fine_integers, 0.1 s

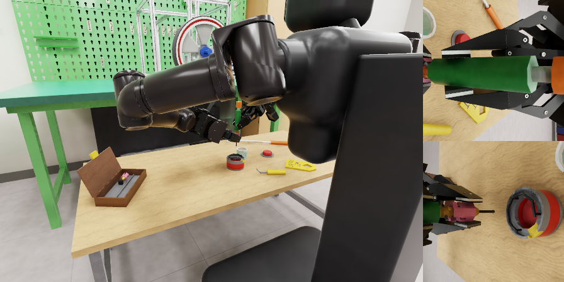R 411 -8 -119, 0 75 -66, -100 -2 -1, 22. L 413 2 -179, -10 -90 -43, -99 12 -1, 22. Camera -348 493 120, 85 -42 -33, -44 -90 0
41098,-754,-11906,-17317,16935,7765,2216,41304,233,-17926,14142,-16071,9108,2225

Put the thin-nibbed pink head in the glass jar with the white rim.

41023,-622,-11755,-17325,16888,7788,864,41294,250,-18719,14173,-16068,9094,911
